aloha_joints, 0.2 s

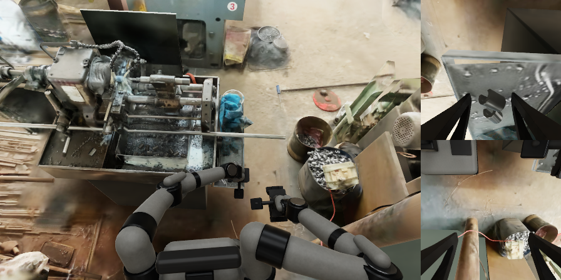R joints -62 110 -94 -141 -10 19 -39, 216 -292 144, 13 7 -99, 99 0 13, 89. L joints -44 -16 -82 -52 -65 -17 -63, 410 -177 -18, 26 3 -97, 6 100 5, 50. Camera -38 -24 1223, 47 -3 -88, -6 -100 0
[-0.761, -0.278, -1.432, -0.916, -1.141, -0.304, -1.095, 0.55, -1.080, 1.918, -1.644, -2.459, -0.167, 0.335, -0.678, 0.99]

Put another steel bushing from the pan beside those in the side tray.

[-0.794, -0.236, -1.432, -0.973, -1.108, -0.296, -1.121, 0.57, -1.080, 1.918, -1.644, -2.459, -0.167, 0.335, -0.678, 0.99]
